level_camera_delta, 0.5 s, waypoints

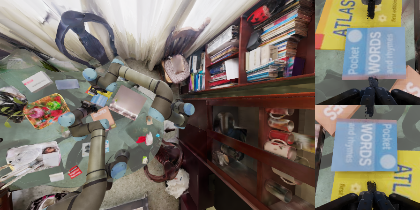R -304 950 98, -11 97 -23, -90 0 43, 0. L -364 937 -39, 11 97 23, 91 0 -42, 0. Camera 996, 23 97 -4, 97 -23 0

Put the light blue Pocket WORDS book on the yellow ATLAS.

R500498493500499500501 L499500492501499500501
